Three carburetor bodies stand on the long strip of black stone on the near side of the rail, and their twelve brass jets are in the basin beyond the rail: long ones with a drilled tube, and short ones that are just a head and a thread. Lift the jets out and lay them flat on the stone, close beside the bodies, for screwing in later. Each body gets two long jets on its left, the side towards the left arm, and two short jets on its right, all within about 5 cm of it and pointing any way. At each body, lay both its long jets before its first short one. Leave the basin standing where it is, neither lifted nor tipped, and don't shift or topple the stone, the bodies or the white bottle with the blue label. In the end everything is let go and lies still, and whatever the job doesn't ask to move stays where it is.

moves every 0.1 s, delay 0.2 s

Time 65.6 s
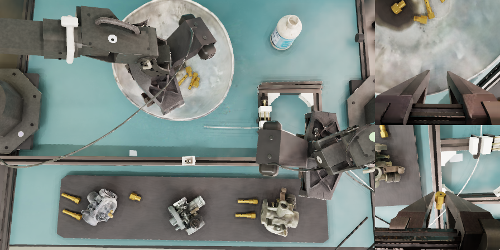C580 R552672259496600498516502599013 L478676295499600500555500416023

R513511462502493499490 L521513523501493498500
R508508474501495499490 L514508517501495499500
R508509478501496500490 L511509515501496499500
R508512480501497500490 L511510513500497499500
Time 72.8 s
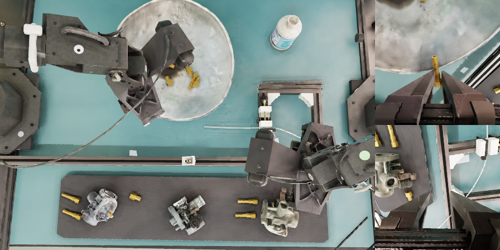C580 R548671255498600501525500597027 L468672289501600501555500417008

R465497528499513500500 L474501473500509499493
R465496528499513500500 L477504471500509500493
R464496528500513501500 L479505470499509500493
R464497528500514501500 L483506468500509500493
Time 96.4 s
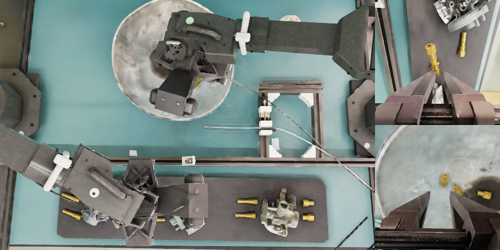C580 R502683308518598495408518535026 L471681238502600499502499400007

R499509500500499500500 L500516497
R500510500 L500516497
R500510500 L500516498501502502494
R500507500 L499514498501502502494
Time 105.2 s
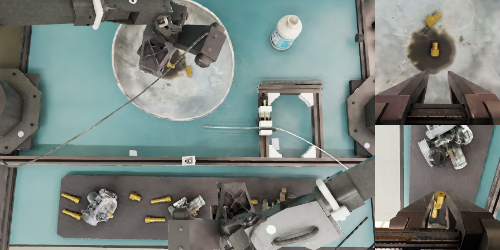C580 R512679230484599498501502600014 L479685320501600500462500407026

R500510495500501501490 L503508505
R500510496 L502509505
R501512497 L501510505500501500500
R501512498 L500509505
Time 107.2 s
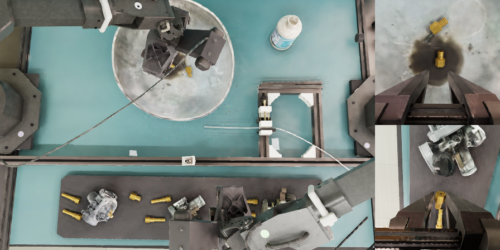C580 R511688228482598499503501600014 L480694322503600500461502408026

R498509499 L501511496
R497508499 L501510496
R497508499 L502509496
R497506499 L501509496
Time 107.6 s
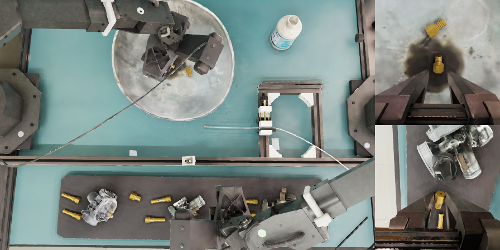C580 R512692228482598500504501600014 L479698322502600500460500408026

R498506499 L501508496
R498505499 L500508497
R499503500 L500506497
L499504496
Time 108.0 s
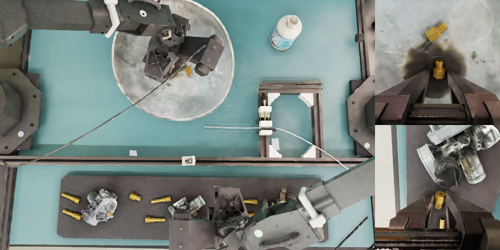C580 R511695228482598500504501600014 L480701322502600500460501408026

L500502496
L500501496
L500501496
L500501496
L500501497
L500500497
L500500498
L500500498
L500499498
L500498498
R500500500500500500514 L499498499500500500474
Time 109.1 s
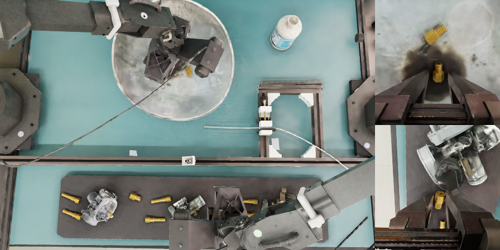C580 R511696228482598500503501600014 L480702321502600500460501409026

R500500500500500500508 L499498500500500500474
R500500500500500500505 L500498500500500500487
L500498501500500500488
L499498501500500500488
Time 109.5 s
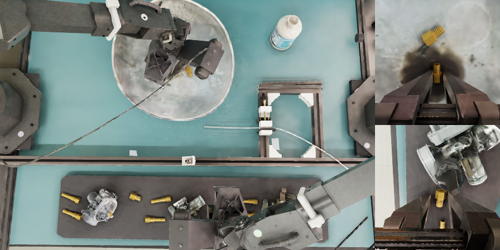C580 R511696228482598500503501600022 L480702321502600500459501409013

L499498502500500500488
R500485500 L499483500
R500470500 L497468497
R500456510499504501500 L487456484
R500446519498507502500 L479451473501499499490
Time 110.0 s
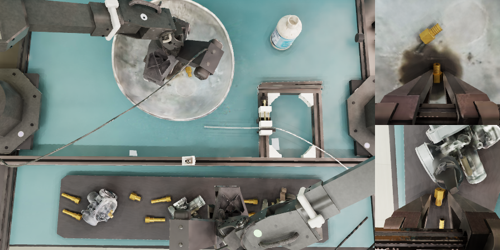C580 R512695229484599501504500600021 L479700320501600499459500409013

R502454525498509501506 L476457470
R504464529498511501506 L477465473
R507471528499511500500 L478470478501498500490
R506480520499508500500 L484479486
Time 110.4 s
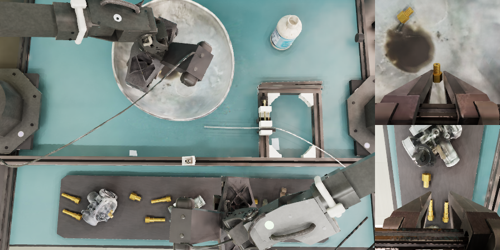C580 R513683233485599502509500600023 L473686312501600499458500409013

R507480521499509500500 L484480486
R509479525499510500500 L481478482
R509477528499511499500 L480477480
R510482533499513499500 L478484477501499500490
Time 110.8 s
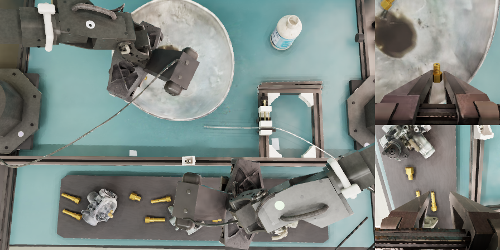C580 R516676242486599503521500598026 L465677305501600500460500408013

R512488537499515499500 L476491475
R511492540499517498500 L475497472
R509495541499518498500 L476500470501499501490
R506497542498518498500 L478503469
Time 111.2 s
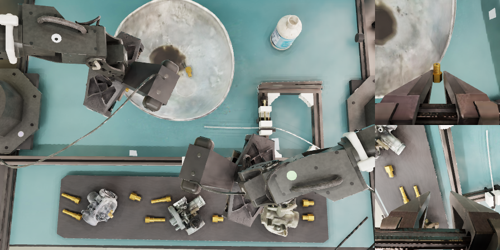C580 R519671253488599504536500593026 L457671296501600500460501408013

R503497542498518498500 L479504467501499501490
R499497543498519498500 L482505466
R496498542498519498500 L485505465501499502490
R492498540498518498500 L491506464
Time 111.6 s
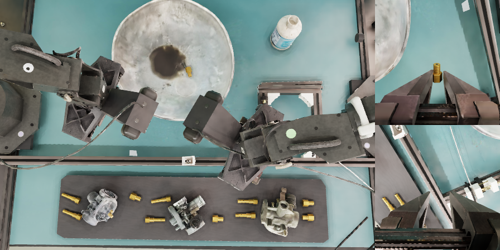C580 R521670267492600505555500583026 L448672284500600500461500408013

R488498540498518498500 L495505463
R482499538498518499500 L500506461
R479499536498518499500 L505507461501499501490
R477500535498518498500 L512505461
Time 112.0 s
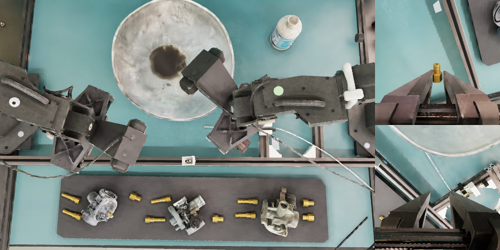C580 R518670281496600504572500569026 L444673271499600501462500408013

R475500534498517498500 L517505461500499501490
R474505534498517499500 L521505461
R474508533498516499500 L522504461501498500490
R475512532498515500500 L523504462
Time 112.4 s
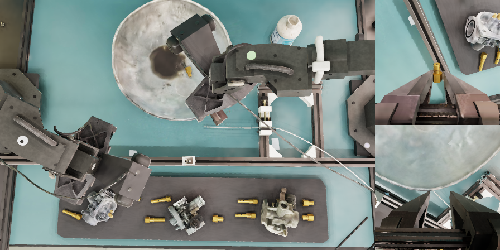C580 R511670293499600503585499552026 L446675257497600501463500407013

R475515530498514500500 L524504463
R476516530498514500500 L525504463500499500490
R476517530498514500500 L525504464
R484510522498509500500 L518503476
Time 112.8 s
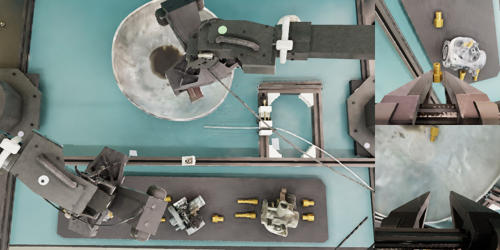C580 R503674302500600501592499538026 L451676245496600502464500407013

R486509520499507500500 L514506478
R486509519499507501500 L513509478500498500490
R487510518499507500500 L513510478
R491505514499505501500 L509506485
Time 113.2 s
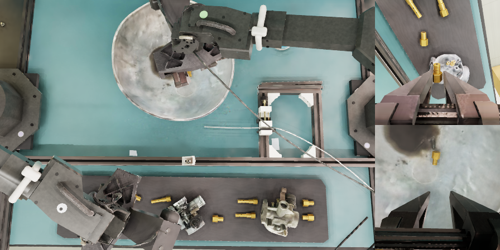C580 R497680311502600499597499526026 L457678235495600502464500407013

R494506510500503501500 L508507491
R496508506 L507510495
R496508505500502501500 L506511495
R497508505 L505510495
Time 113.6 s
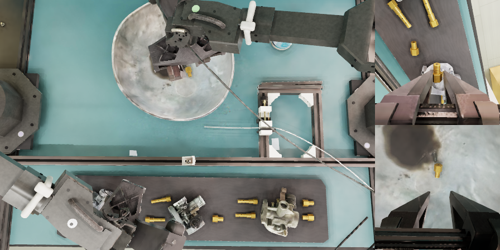C580 R495684315502600498598499521026 L458681231494600502464500407013

R498508505 L504509497
R499507505 L503510498
R499507505 L502511498
R500508506500502500500 L502511498
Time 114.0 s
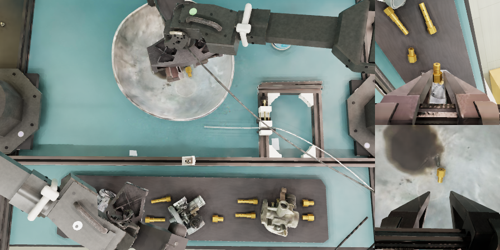C580 R493687315501600498598499521026 L459684230495600501464500407013

R501506504 L502508499
R500503504 L502505500
R501501504 L501503500
R501501504 L501503501
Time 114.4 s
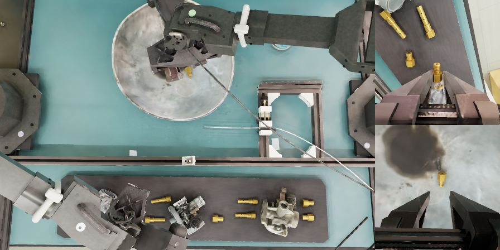C580 R493689315501600498598499520026 L460687229496600501464500407013

R501500504 L501503501
R501500504 L501502500
R500500503
hold
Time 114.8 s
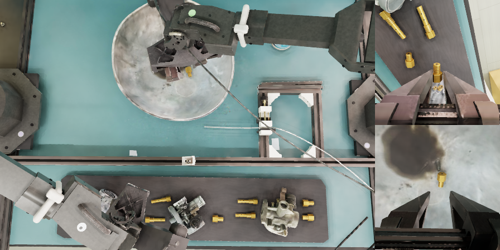C580 R493689316501600498598499520026 L460687229495600501465500406013

hold
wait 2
R502508501 L499507502
R504515502 L497513503
R506519503 L496516505
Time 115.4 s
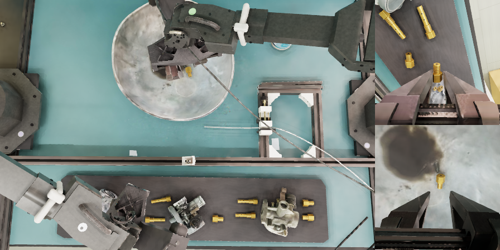C580 R493690316501600498598499519026 L460688229495600502465500406013

R506517502499499500500 L496514505
R503514501 L498512502
R500512500 L500511501
R499511500 L501511500
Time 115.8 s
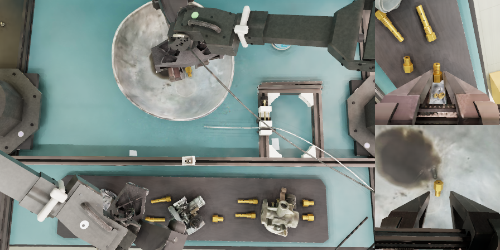C580 R495695317500600498598500519026 L459692230496600501466500406013

R499510500 L501510500
R499509500 L501508500
R498508500 L500507501
R499507500 L500507501
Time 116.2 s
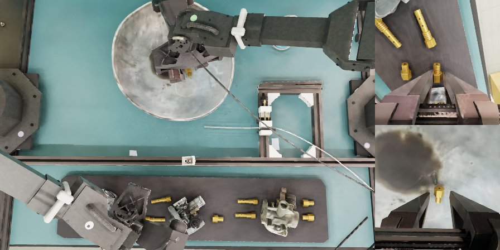C580 R494698317501600497598500519026 L459695229496600502466500406013

R500505499 L499505501
R500502499 L499503501
R501502499 L499502502
R501502499 L499501502
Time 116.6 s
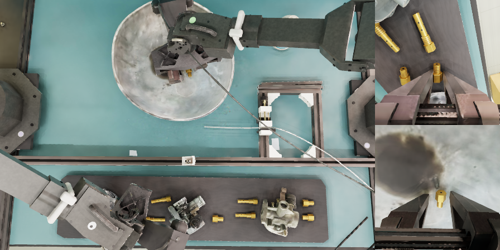C580 R494700318500600498598500519026 L460697229496600501466500406013

R501502499 L499501502
hold
hold
hold
hold
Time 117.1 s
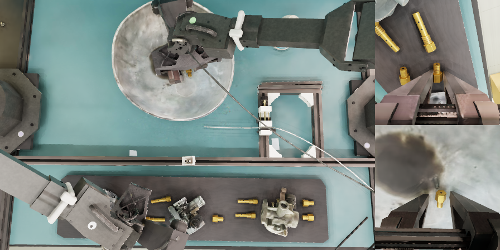C580 R494700317500600497598500519026 L460697229496600502466500406013

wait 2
R500501500
R500501500500500500474 L500500500501500500514
R500501500500500500474 L500500500501500500508
R500501500500500500487 L500500500500500500505
R500501500500500500489
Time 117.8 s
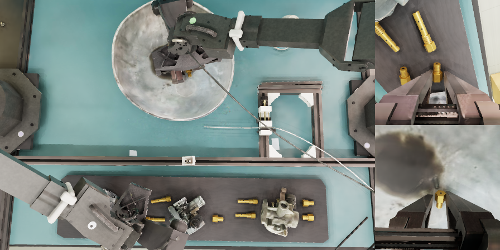C580 R494700317501600497598500520013 L459698229495600502465500406018

R500501500500500500489
R500501500500500500489
R501485498 L500491500
R501470495500499500490 L500483500
R504454481501493501490 L500470500
R502439467503487504490 L502458500
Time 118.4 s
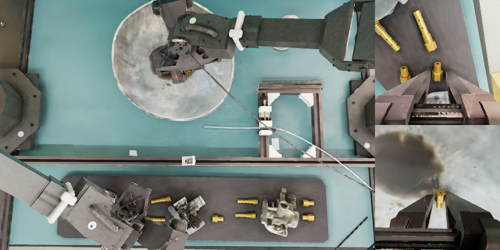C580 R495700317502600497598499520013 L459697230494600503465501406021

R505436453504480505490 L499452503498498497540
R510442447504477504490 L495452508498497496540
R511452454503479503490 L493461511498496496534
R512460463503483503490 L490472515498496496515
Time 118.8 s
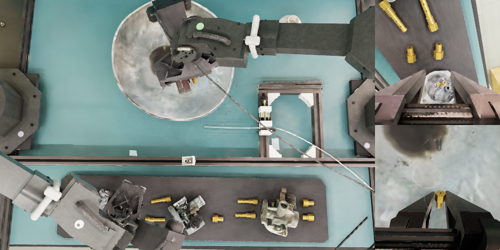C580 R497686309501600499595499532013 L457688231494600503465501406034

R510469472503487503490 L490483515499496497505
R511477472503485503490 L488487516499495497500
R512483466503482503490 L487488518499495496500
R513488461502480504490 L486488520499494496500
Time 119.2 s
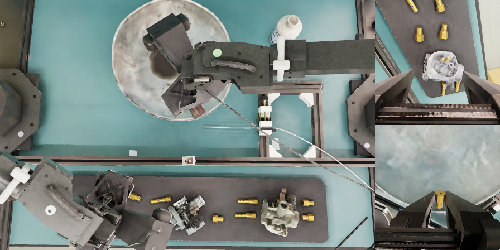C580 R502674293500600502584499555013 L453677235498600501469500405067

R513491459502479505490 L485489520499494496500
R512494460502479505490 L485490520499494496500
R512496460502479504490 L485490520499494496500
R510498459502479504490 L486487522499494496500
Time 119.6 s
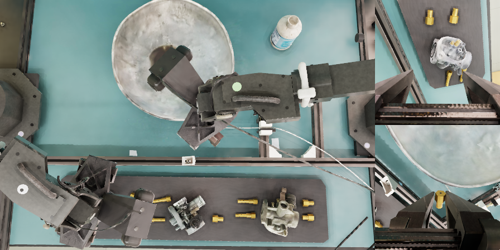C580 R507672280496600504568500573013 L448673241502600500475500403067

R509498459502479505490 L487486522499494496500
R506499459502480505490 L487482526500493495500
R504499459501480505490 L486478529500492495500
R502497473501487504490 L491485521500494497500
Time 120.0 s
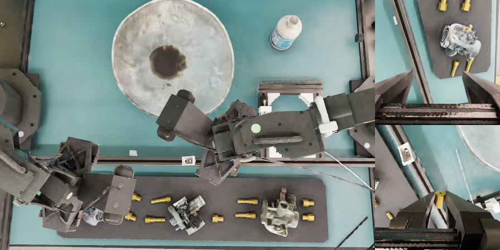C580 R511673266492600504547500588013 L443668248507600498481499402067

R500497472500487504490 L493489521500495498500
R498498468500485504490 L494491522501495498500
R496500460500483504490 L494492525500494497500
R495502455500482504490 L495496527501495497500
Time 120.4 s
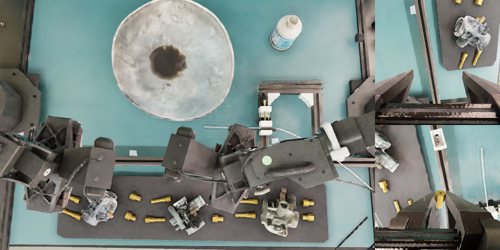C580 R512674256489599504532500595013 L440663254511599498487499401067

R494501469500489503490 L497500518501496498500
R493504475500492503490 L498502516501497499500
R493507478500492503490 L498503516501498499500
R493508477500492503490 L499502518500497498500
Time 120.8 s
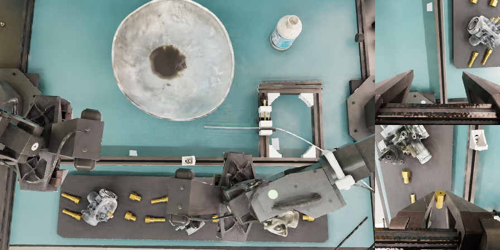C580 R513676243485599501512501599013 L438660262516599499494499400067

R495503482500494503490 L500503512
R495505489499497502490 L500503509
R495507494 L500503508501499500500
R496510496 L500503509
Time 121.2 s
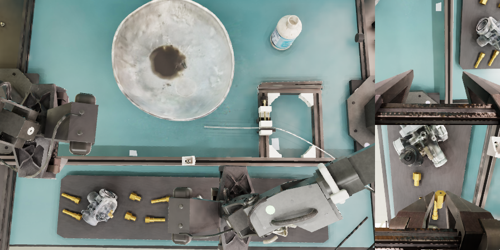C580 R512680237484599500505501600013 L437660267518598499497499400067

R498509497 L500503508
R499510498 L500503507501499500500
R499509497 L500503507
R499509497500499501490 L500503507
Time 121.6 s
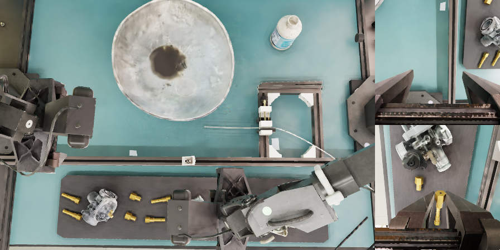C580 R511682237483598499504502600013 L436660269519598499498499400067

R500509497 L501503507501499500500
R500506497 L501503505
R500502497 L501504503
R500501497 L501504501
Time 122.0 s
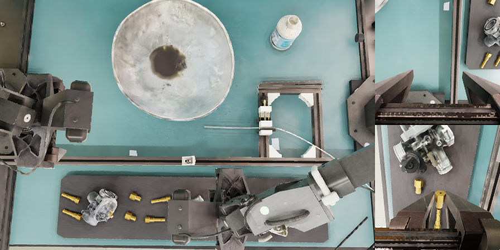C580 R511685237482598499504502600013 L436660271520598499499500400067

R500501497 L502504501
R500501497 L502503501
R500501497 L502503501
R500500498 L501503501
L501502501
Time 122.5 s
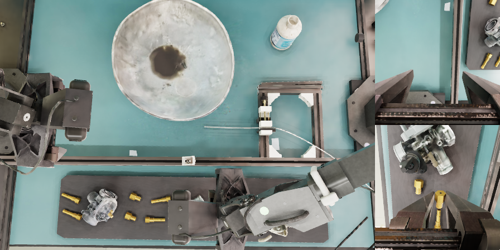C580 R511686236482598499503501600013 L436660271520598500499500400067

hold
hold
hold
hold
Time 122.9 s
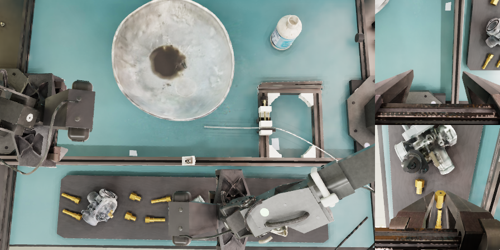C580 R511686236482598499503501600013 L436661272519598500499500400067

R499508499
R499515499
R500518500
R501514501
R501512501
R502511501
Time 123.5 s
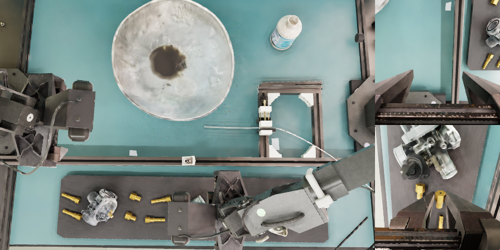C580 R510690236482598499503502600013 L436661272519598500499500400067

R502511501
R502511501
R502509501
R502509501
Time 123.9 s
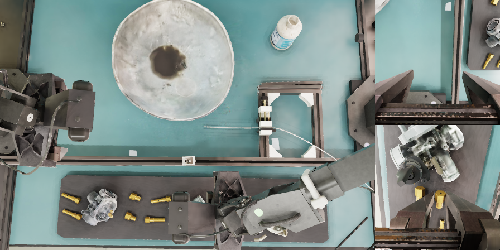C580 R510693235481598499503502600013 L436661272519598500499500400067

R502509501
R502507502
R502504501
R502502501
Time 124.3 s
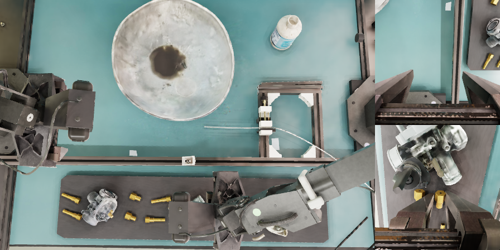C580 R510695235481598499503502600013 L436661272519598500499500400067

R502502502
R502501501
R502501501
R501501501
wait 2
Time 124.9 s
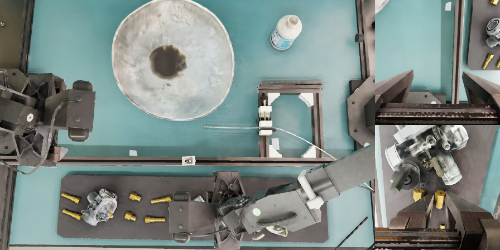C580 R511696236482598499503502600013 L436661272519598500499500400067

R500501501501501500514
R500501501501501500508
R500500500500500500505
hold
hold
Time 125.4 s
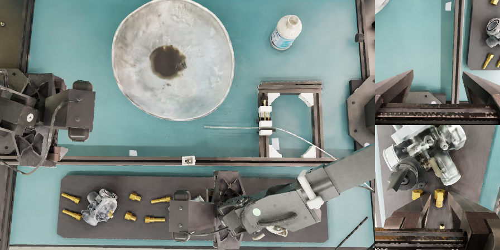C580 R511696236482598500504501600021 L436661272519598500499500400067

hold
R500485500
R501470500
R509456507
R517445512
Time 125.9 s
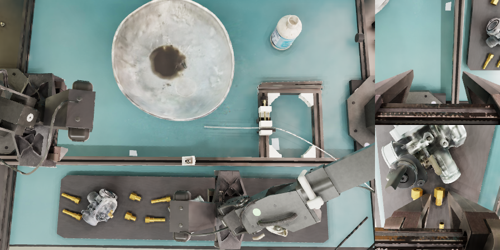C580 R512696236484599501504500600021 L436661272519598500499500400067

R529446521499500502540
R537452527499501501540
R541455530499501500535
R541456532499501500516
